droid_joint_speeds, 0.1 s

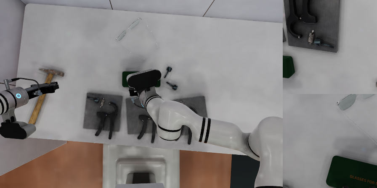R joints 63 103 -149 -82 40 57 74, 384 8 83, 38 24 -89, 25 -96 -15, 35. L joints -18 -67 112 84 93 56 -11, 385 300 152, 33 -33 -88, 8 94 -33, 0. Camera 303 -5 868, 6 0 -100, -2 -100 0

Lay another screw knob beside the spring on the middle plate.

[-0.16, -0.07, 0.16, -0.01, -0.05, 0.23, 0.48, 0.42, 0.00, 0.00, 0.00, 0.00, 0.00, 0.00, 0.00, 1.00]
